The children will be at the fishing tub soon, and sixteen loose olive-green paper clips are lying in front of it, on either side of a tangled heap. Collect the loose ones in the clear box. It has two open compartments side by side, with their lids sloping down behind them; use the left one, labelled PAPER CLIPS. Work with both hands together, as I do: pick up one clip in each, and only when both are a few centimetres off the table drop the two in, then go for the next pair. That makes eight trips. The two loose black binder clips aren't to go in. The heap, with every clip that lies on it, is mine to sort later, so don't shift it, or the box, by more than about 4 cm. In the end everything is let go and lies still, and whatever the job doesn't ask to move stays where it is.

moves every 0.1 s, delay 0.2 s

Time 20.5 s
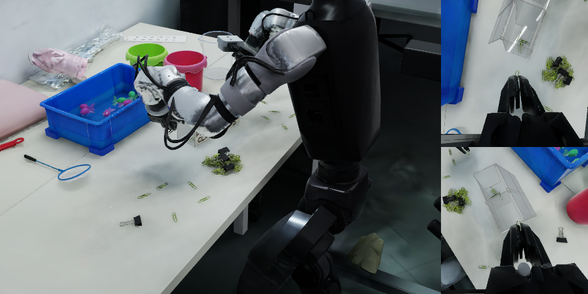C531 R504672595445577468456506589005e569640592 L477676553520585549592500461007e495636495

R470512457498488508495 L521497535504498499495
R484509478501497503495 L511499520
R491502491 L505501508
R496496500 L499500501
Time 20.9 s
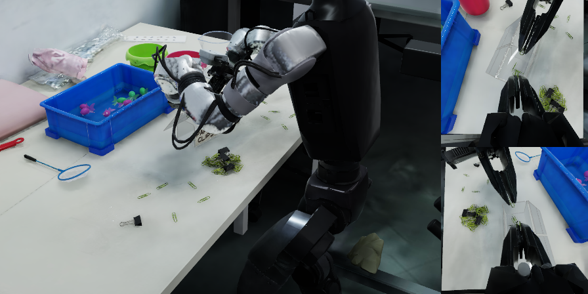C531 R490676575445564447433504574005e560644588 L487673568523579557593499464007e498639503

R496495499 L500498502
R496495499 L500498502
R496494499 L500498502
R497495499 L500498501
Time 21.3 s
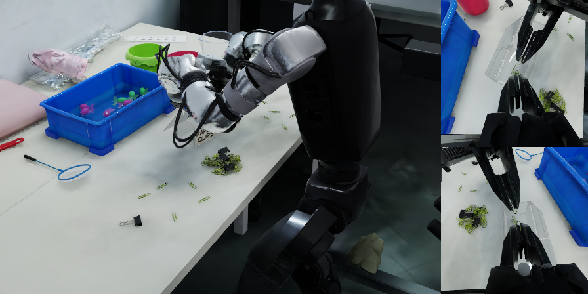C531 R490676575445565448433503574005e559645587 L487674568522580556594500465007e498639504

R499497499
R499498499
hold
hold
